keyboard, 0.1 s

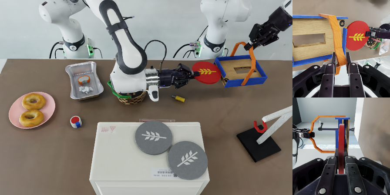R 226 694 633, 98 3 19, -3 100 -2, 11. L 413 574 672, -48 88 -6, -85 -48 -21, 21. Camera 887, 2 80 59, 100 -3 0

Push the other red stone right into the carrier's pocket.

R> x11 L> x20
